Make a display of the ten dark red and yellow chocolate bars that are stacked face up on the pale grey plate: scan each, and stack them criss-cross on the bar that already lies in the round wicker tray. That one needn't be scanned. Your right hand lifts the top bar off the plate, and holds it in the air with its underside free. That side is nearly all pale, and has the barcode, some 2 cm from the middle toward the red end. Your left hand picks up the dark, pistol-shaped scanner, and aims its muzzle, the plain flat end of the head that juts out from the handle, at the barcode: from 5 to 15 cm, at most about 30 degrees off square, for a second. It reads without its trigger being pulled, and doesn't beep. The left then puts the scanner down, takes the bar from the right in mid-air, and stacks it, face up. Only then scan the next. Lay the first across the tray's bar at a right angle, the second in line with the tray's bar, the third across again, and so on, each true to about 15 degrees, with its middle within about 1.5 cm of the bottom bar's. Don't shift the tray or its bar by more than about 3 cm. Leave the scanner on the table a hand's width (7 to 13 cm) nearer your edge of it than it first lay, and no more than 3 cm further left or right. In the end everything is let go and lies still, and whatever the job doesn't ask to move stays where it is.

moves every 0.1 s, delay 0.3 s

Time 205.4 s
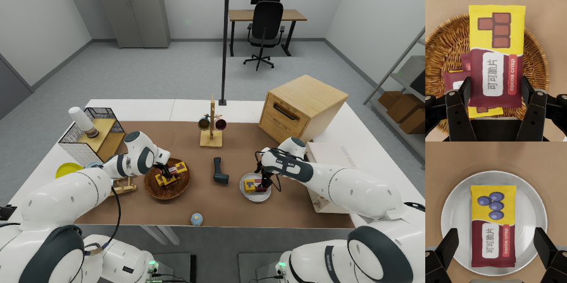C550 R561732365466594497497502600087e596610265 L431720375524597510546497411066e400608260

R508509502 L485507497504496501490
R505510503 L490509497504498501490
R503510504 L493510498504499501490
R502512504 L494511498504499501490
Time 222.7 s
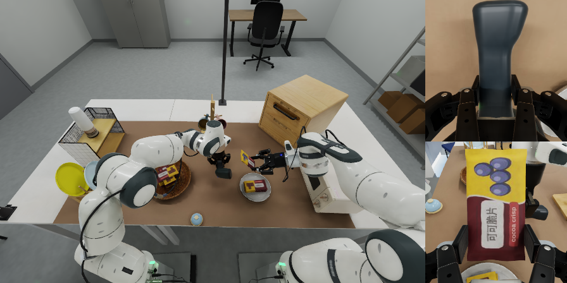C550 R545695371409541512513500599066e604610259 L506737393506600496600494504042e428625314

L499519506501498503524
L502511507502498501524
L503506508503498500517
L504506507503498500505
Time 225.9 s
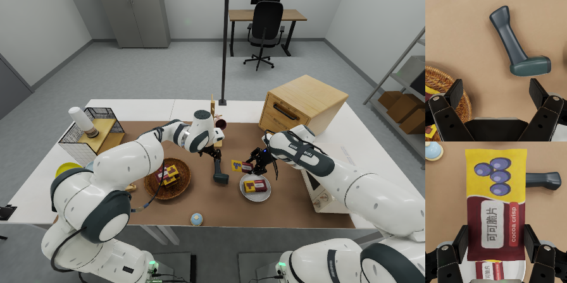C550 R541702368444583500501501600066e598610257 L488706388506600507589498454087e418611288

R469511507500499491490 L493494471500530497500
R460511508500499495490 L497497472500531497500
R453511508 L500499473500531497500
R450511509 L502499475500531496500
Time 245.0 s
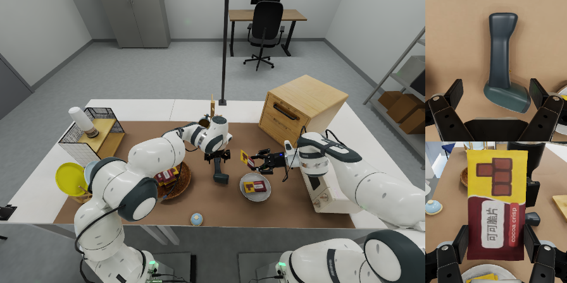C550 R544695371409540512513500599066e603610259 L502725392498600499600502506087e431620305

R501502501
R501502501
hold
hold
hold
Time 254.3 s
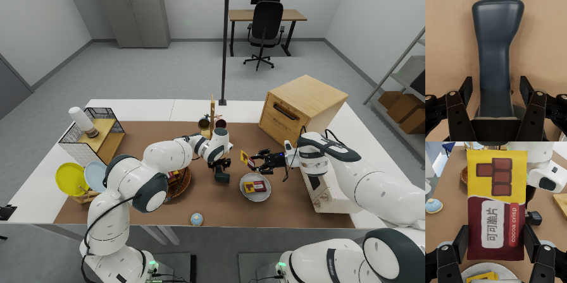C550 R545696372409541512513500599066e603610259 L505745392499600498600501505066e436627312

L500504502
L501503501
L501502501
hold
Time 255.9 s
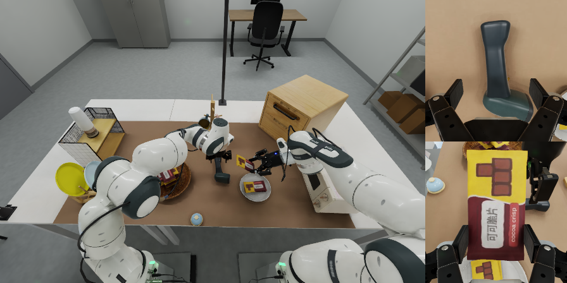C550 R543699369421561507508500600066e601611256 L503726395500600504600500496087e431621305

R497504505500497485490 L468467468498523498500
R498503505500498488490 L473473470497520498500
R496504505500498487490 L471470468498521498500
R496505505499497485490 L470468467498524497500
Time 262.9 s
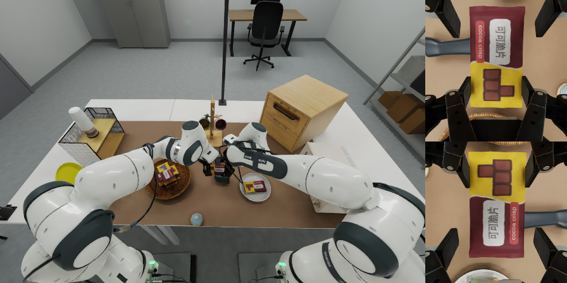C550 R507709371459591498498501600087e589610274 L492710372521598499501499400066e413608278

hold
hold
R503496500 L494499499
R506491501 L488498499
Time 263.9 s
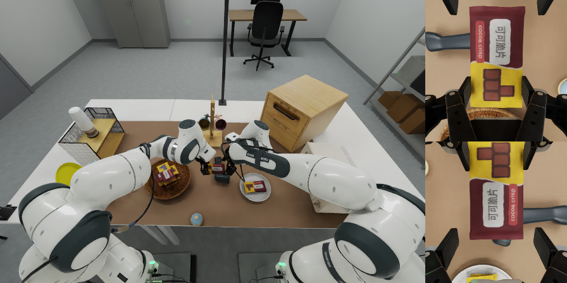C550 R511707373459591498499502600087e590610273 L486709373521598500503499400066e411608276

R546526487501496498500 L451506495502489498490
R547526488501496498500 L451506496502489497490
R547526488501496499500 L452507497503488497490
R534518490502497499500 L466506498503491497490
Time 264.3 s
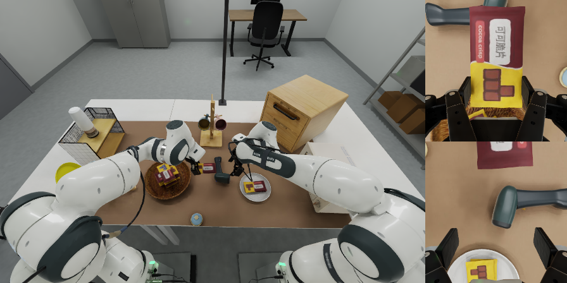C550 R522712371461592497497502600087e591610270 L473709373521598501512498401066e407608271

R534519491502497499500 L467506498504491497490
R535520491503497499500 L465506499504490497490
R541524492503496499500 L459507500504488497490
R545527492503496499500 L454508500504487497490
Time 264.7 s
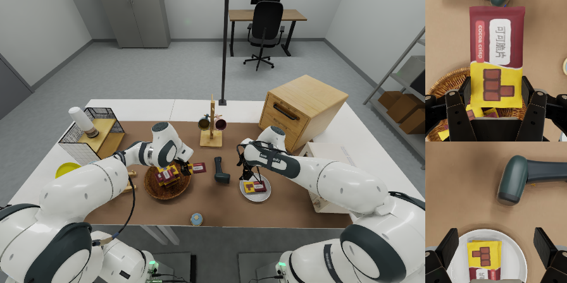C550 R533718369463593495495504600087e592610269 L460711373522598502521498402066e403608266

R547528493503497499500 L453508499504487497490
R547528493504497498500 L453508499504487497490
R546528492504497498500 L453508499504487497490
R545528492504496498500 L452508499504487498490
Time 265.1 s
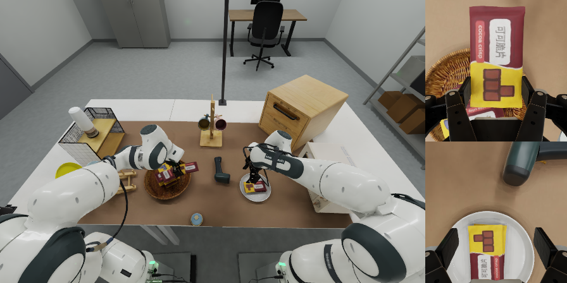C550 R544725367464593494493504600087e593610269 L448712373523597505531498405066e401608262

R543527492503496498500 L453508499504487498490
R531519494503497499500 L467506499504491499490
R524520496503497499500 L472508500504492499490
R519520497503497499500 L475509500504493499490
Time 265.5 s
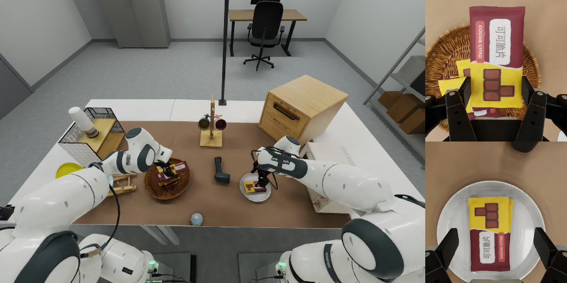C550 R558734365466594494491503600087e595610269 L433714374524597509544497410066e399608258

R517522497502497499500 L475511501504493500490
R516521498502498499500 L476511501503494500490
R512516499 L483508501503496500490
R508515500 L488510501503497500490
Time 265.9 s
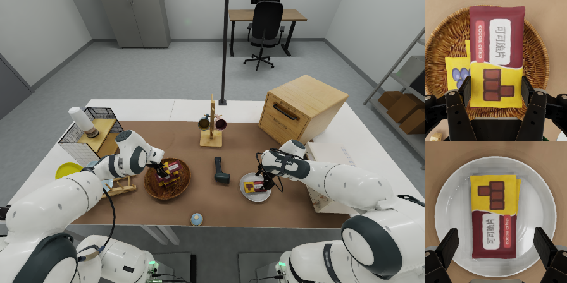C550 R562737364466594494490503599087e595610270 L427716374525596511549497413066e398609256

R506515500 L491511501503498500490
R505515499 L493513501503498501490
R504516499 L493514502503498501490
R503515499 L493515502503498500490
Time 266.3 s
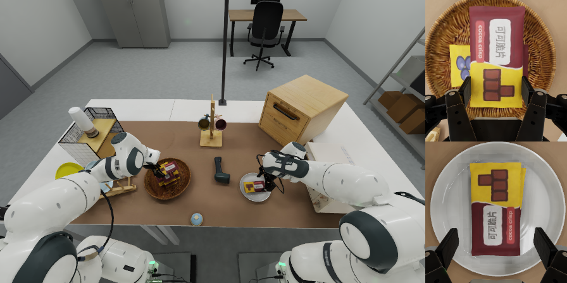C550 R564741364467594494490503599087e595610273 L423718374525596512551497414066e398609256

R502515500 L493515503503498500490
R501513500 L494514503503498500490
R501510500 L496511504503498500490
R500507499 L497508504502498500490
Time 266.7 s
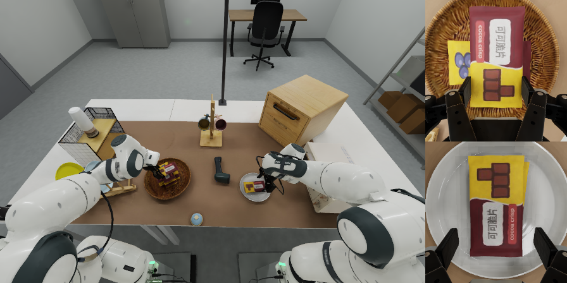C550 R565744364468595494489503599087e595610274 L422720373524596512552498415066e398609256

R500505499 L498507504
R500504499 L498506504
R500504499 L498506504
R500503499 L498505503
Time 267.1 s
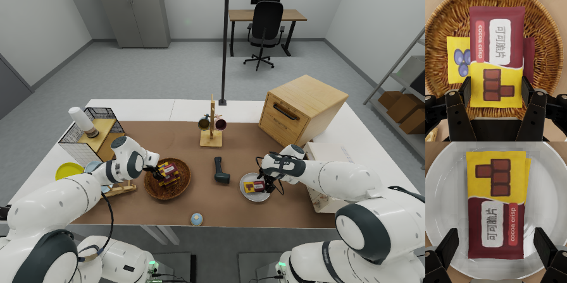C550 R565745364468594494489503599087e595610276 L422721373524596513552498415066e398609257

R499502499 L499504501
hold
hold
hold
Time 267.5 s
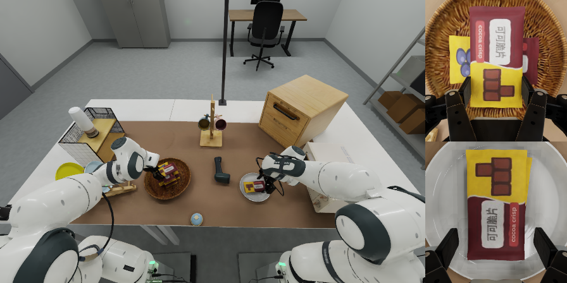C550 R565747364467594495489501599087e595610276 L421723374524596515554499416066e398609257

hold
hold
hold
hold
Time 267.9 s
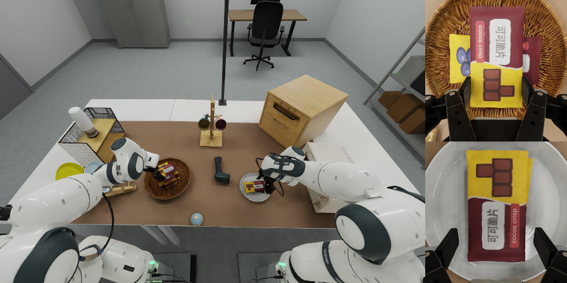C550 R565747364467594495489501599087e595610276 L421723374524596515554499416066e398609258

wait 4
L499500501
R501500501 L499501501
L498502502
L498503502
L499503501
L499503501
R500500500500499500460 L500503501500500500522
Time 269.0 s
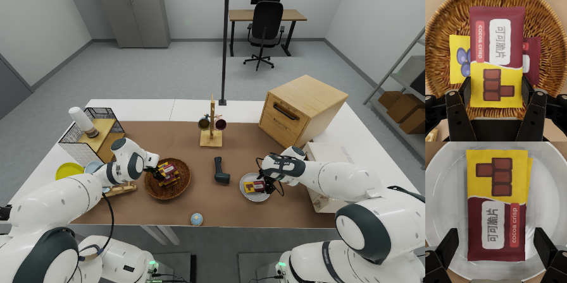C550 R565747364467594495489501599087e595610276 L421723374524596515554500416066e398609258

R500500500500499500460 L499503501500500500522
R500500501500500500460 L499504501500500500522
R500500501500500500460 L499503500500501500515
R500500501500500500460 L500503500
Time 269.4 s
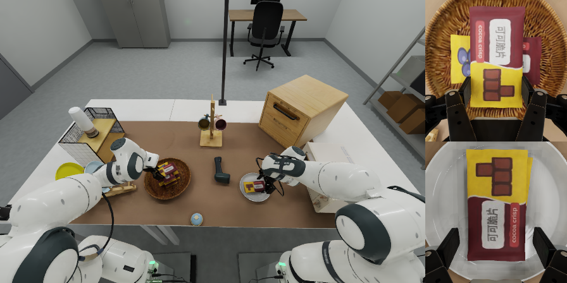C550 R565747364467594495488501599070e595610276 L421723374525596515554500416072e398608258

R500500500500500500460 L500502500
R500500501500500500460
hold
hold
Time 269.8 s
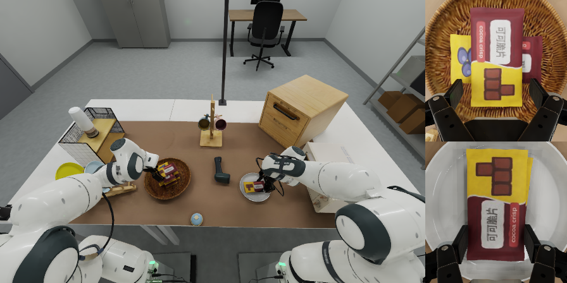C550 R565747364467594495488501599066e595610276 L420724374525596515553500415087e398608258

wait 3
R500490500 L499490499500499501500
R500480500 L498480498
R497468500499501504490 L510475500498494501500
R495458498499502506490 L521473501496489502500
R493456498499504509490 L534481503494484503500
R491458497499505512490 L540490505493482504500
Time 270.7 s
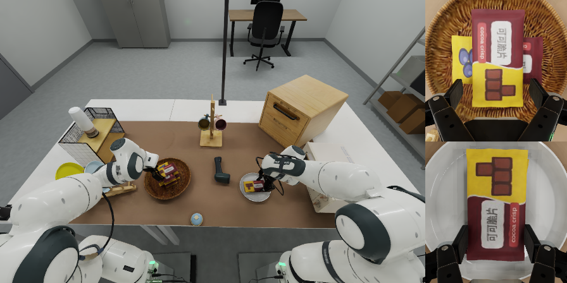C550 R565744365466594496488500599066e595610275 L421721375525595516554500416087e398608258

R489462496499505513490 L542498506492481505500
R488466496499504514490 L541503509492480506500
R487467497499504515490 L541505513492480506500
R486468497499504515490 L541506515492480506500
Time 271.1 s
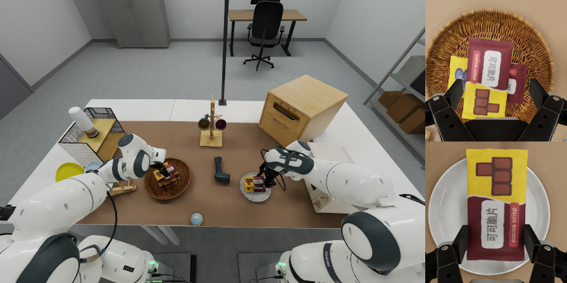C550 R562733367456590497492499600066e597610269 L435717376522596517567497426087e401608258

R489475496500502511490 L527504514494485505500
R488475496500502511490 L527505514494485505500
R486473496500502513490 L528504515494483505500
R484470497499503515490 L535504515494481506500
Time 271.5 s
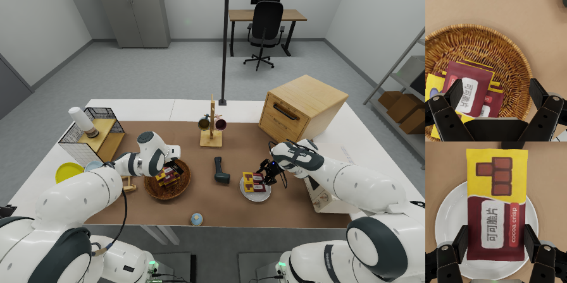C550 R560727368446584499497498600066e598610267 L447718378517597514577496436087e405608264

R488475496500502511490 L526503512495485505500
R488474496500502511490 L528503513494485505500
R486473496500502512490 L529503513494483505500
R484469496500502515490 L534503515493481506500
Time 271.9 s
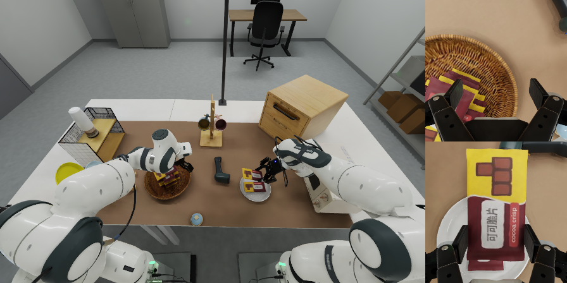C550 R557721369437578502500498600066e598610265 L458720381514598513585495448087e409608271

R488475496500501512490 L525502512494485505500
R488474496500502512490 L528503513494485505500
R486473496499502513490 L529503515494483506500
R484469497499503514490 L536503516494481506500
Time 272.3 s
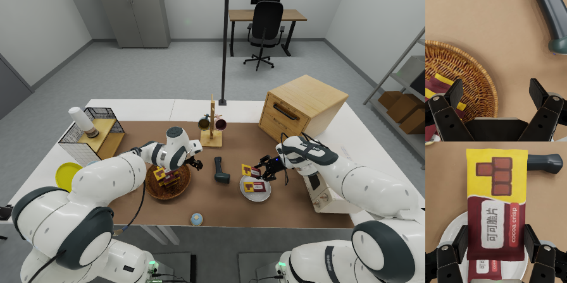C550 R554716370429570504503498600066e599610264 L469721383510599511592495460087e413609279

R487475496500501511490 L528501513495485505500
R487474496500502511490 L531502514495485505500
R486472496500502513490 L532502514494483506500
R485470496500502514490 L535502515494482506500
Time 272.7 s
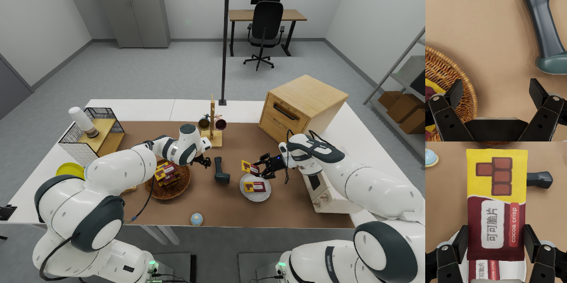C550 R552710371422562507507498600066e600610263 L479722385507599508596495473087e416610287

R488475495500501512490 L529501514496486506500
R490477494500501510490 L525501514496487505500
R490479494500501509490 L520500513497488505500
R490479494500501509490 L517499512497488505500
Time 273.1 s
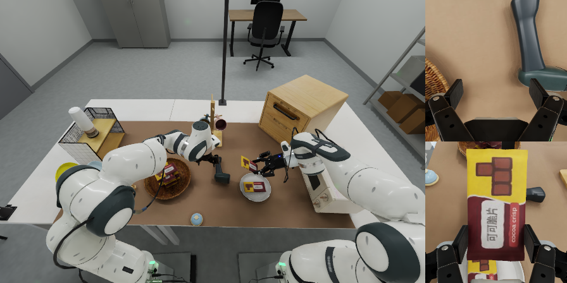C550 R549705372416554509511499599066e601610262 L489723387504600504599496486087e420613295

R490481493500500508490 L515498511497489505500
R491483492500500507490 L512497510498491505500
R492485492500500506490 L508497510498492505500
R493486492500500506490 L506496509499492505500
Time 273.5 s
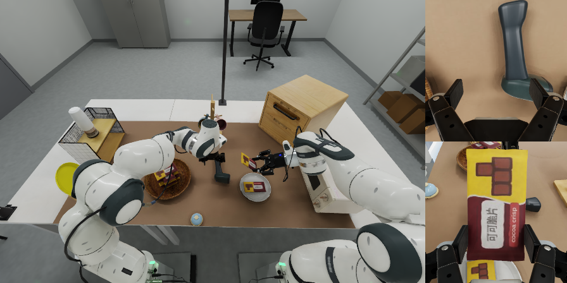C550 R547701373413547512513500599066e601610262 L497725389503600501600497496087e424617302

R493487491500499506490 L504496508499493505500
R493487491500499506490 L504496508499493505500
R494487491500499506490 L503496508499493505500
R494489491500499504490 L501496507500494505500
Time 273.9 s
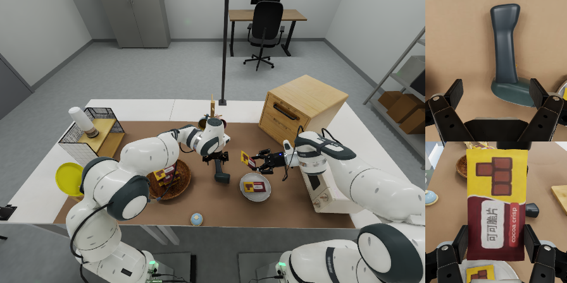C550 R546699374411544513514500599066e601610262 L501725390502600499600498501087e426619305

R495491491500499503490 L498496507500495504500
R495492491500499503490 L495495506500496504500
R495492491500499503490 L493494505500497504500
R495492491500499503490 L493494505500497504500
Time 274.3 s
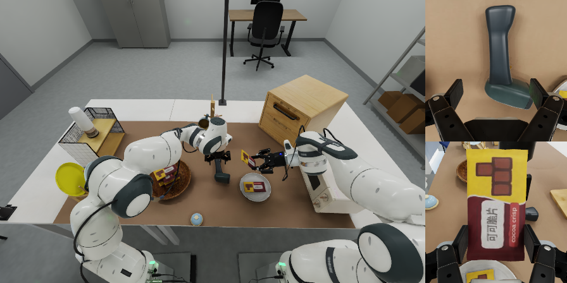C550 R546698374410543513514500599066e601610261 L503726391502600499600498503087e427620307

R497493491 L493494505500497504500
R498496493 L494495505501497504500
R499498494 L496497503500498502500
R500500497 L498499501
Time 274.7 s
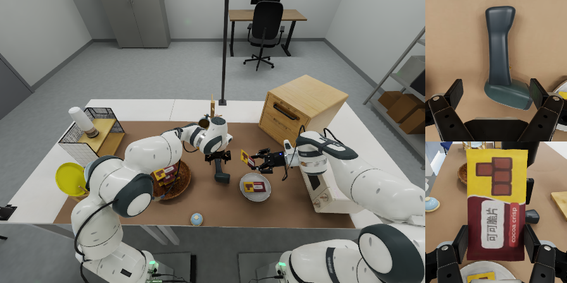C550 R545696373409541512513500599066e602610260 L502725391500600499600500505087e427621307

hold
hold
hold
hold
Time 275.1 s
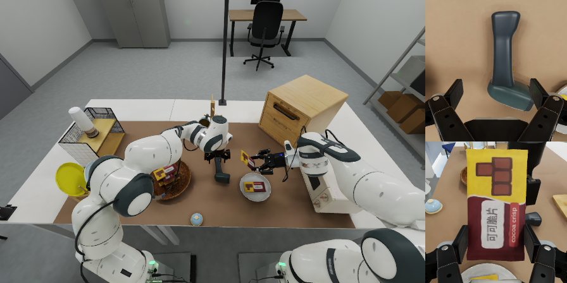C550 R545695371409540512513500599066e602610259 L502724392498600499600502506087e427621307

hold
hold
hold
hold
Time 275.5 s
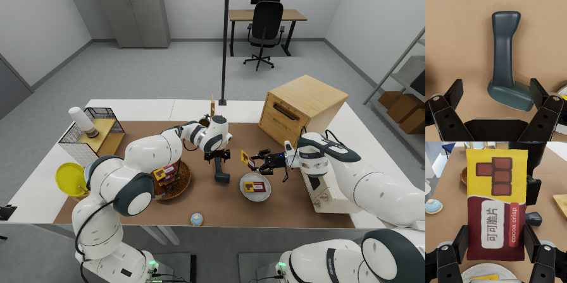C550 R545696371409540512513500599066e602610259 L502724392498600499600502506087e427621308

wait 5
L503507501501500500486
L506513502501500500486
L508528503501500500487
L510541504
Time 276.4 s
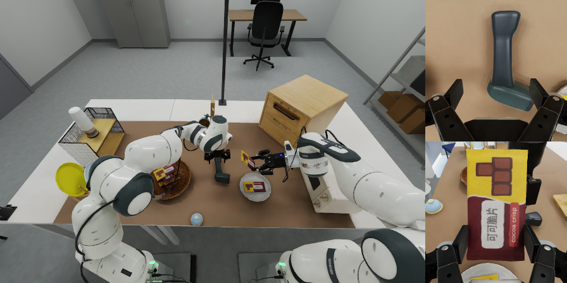C550 R545696371409540512513500599066e602610259 L502724392498600499600502506087e428621308

L512545505
L510550504
L508551503
L506542503
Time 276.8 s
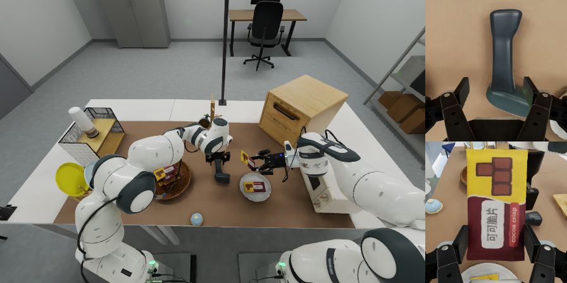C550 R545696372409540512513500599066e602610259 L502732392497600498600503506074e429624311

L504528502502499499460
L503514503502499500460
L503504503503499500460
L503501504503499500460
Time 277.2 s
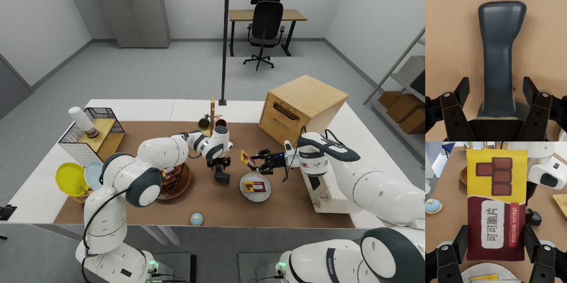C550 R545696372409540512513500599066e602610260 L504746392498600497600503505065e431628316

L503500503503499500460
L502500503503499500460
L502500503503499499460
L501500502
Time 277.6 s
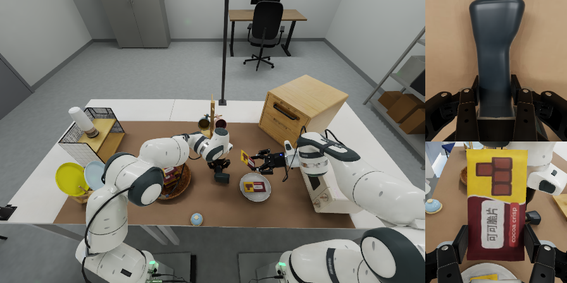C550 R545696372409540512513500599066e602610260 L504746392497600497600503506043e432628317

hold
L498500499
L498500498
L499490498499500498490
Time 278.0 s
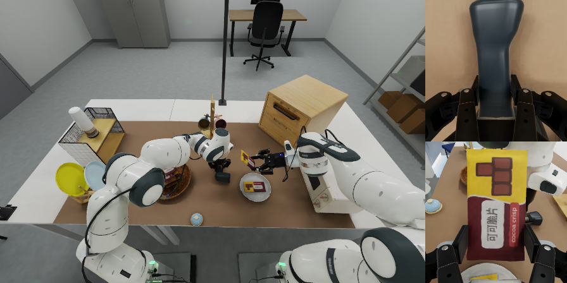C550 R545696372409540512513500599066e602610260 L505746393498600499600502507043e432628316

L501479498498500496490
L505471499496500490490
L510464500494501484490
L513462500493502479490
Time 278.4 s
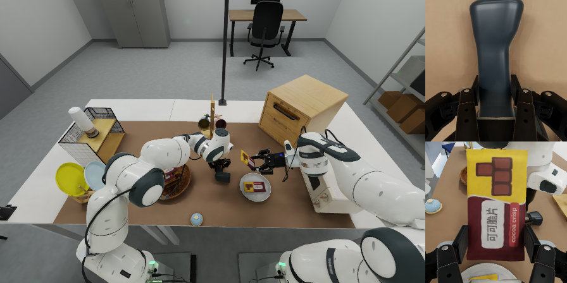C550 R545696372409540512513500599066e602610260 L505746394499600500600501507043e431628316

L515463501492503476490
L516465500492503474490
L518466500492503473490
L519467500493503473490
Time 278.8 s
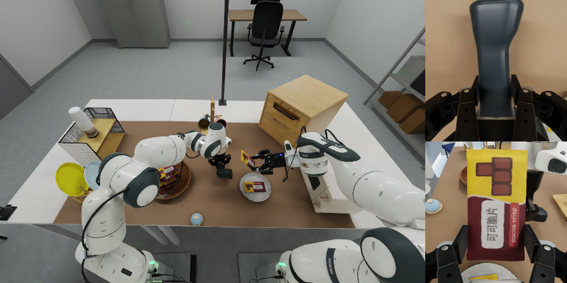C550 R545696372409540512513500599066e602610260 L508736395515599495599486509043e428625315

L520467500494504474490
L517472499495504479490
L515476498497504483490
L512482497498503488490
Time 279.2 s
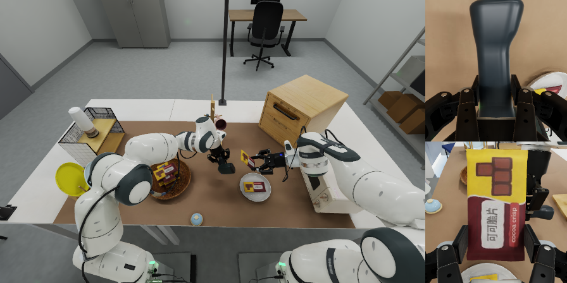C550 R545696372409540512513500599066e602610260 L512729396538592487592464512043e423624315

L510486496499503491490
L508488497499503494490
L507489497499503495490
L507489498500503495490
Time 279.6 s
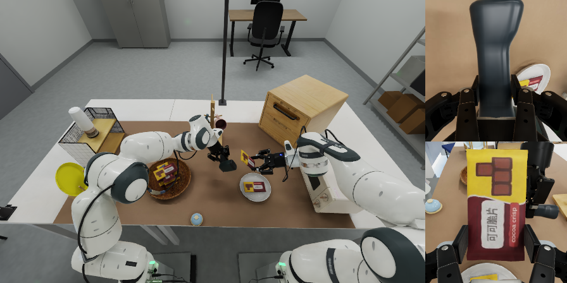C550 R545696372409540512513500599066e602610260 L514726396547587485588455512043e421624316

L507489498500503495490
L505490499499503496490
L503492499499502497490
L501495500
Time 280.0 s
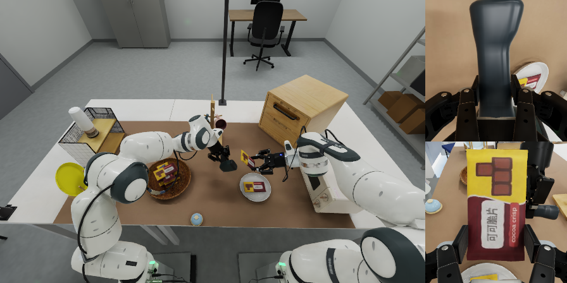C550 R545696372409540512513500599066e602610260 L516725395548586484588453511043e420624316

L501496499
L500498499
hold
hold
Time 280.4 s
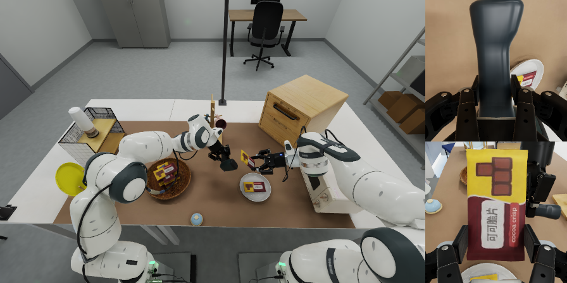C550 R545696372409540512513500599066e602610260 L516723395550585483586451510043e420624316

hold
hold
hold
hold
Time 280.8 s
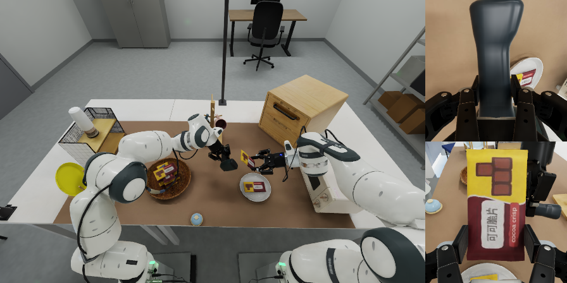C550 R545696372409540512513500599066e602610260 L516722395550585482586451510043e419624316

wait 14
L499503499501500503490
L497506499502500505490
L491514498504500513490
L486521498506499519490
L483526497507499524490
L482527497508498526490
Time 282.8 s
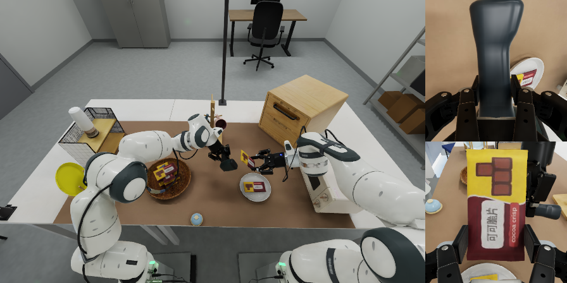C550 R545696372409540512513500599066e602610260 L515724395548586483588453509043e420624316

L481528497509498528490
L480528497509498528490
L481529498508499525490
L483529499508499522490
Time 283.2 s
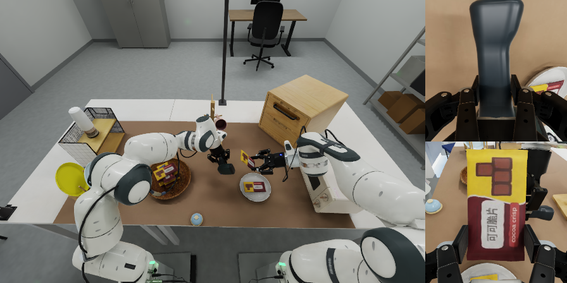C550 R545696372409540512513500599066e602610260 L510732394525596489597475506043e425624315

L488529502506499516490
L492530503504499511490
L495521503503499506524
L497512505503499504524
